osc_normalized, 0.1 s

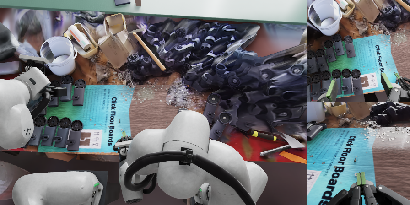R 261 135 43, 88 25 -41, 28 -96 0, 3. L 345 363 400, 46 0 -89, -2 -100 -1, 87. Camera 33 -35 1141, 35 2 -94, 4 -100 -1

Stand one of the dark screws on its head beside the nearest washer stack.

[0.008, 0.000, -0.015, 0.009, -0.014, 0.002, 1.00, 0.000, 0.000, 0.000, 0.000, 0.000, 0.000, -0.99]
